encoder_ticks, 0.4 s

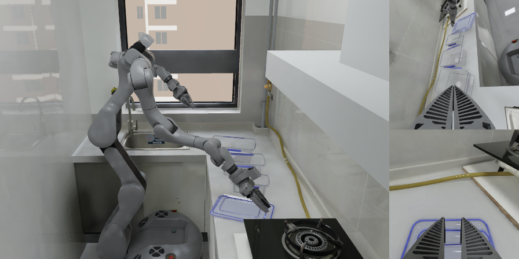R joints -38 11 31 -82 -20 -41 7, 634 -447 47, 66 -28 -70, -39 -92 0, 35. L joints 136 34 -63 -128 2 -36 -37, 281 341 330, 62 -49 -61, -73 -7 -69, 0. Base. Camera 259 -1877 978, 2 94 -34, 100 -2 0
1617,2170,2402,1112,1815,1577,2133,35,3597,2430,1329,586,2067,1634,1624,0,0,0,2048

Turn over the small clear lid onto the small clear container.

1630,2130,2385,1209,1875,1638,2090,36,3597,2430,1329,586,2067,1634,1624,0,0,0,2048
